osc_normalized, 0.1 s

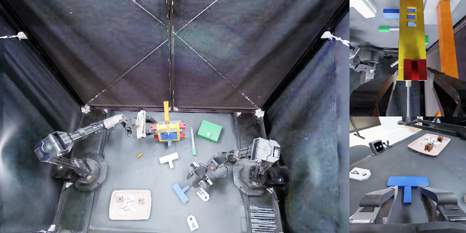R -62 -108 60, -56 70 -45, 79 62 0, 37. L 217 76 198, 7 -77 -64, 100 9 0, 42. Camera -241 -32 1236, 45 1 -89, 2 -100 0

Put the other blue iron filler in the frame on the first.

[-0.021, 0.023, -0.046, 0.000, 0.000, 0.000, -0.29, 0.000, 0.000, 0.000, 0.000, 0.000, 0.000, 0.98]
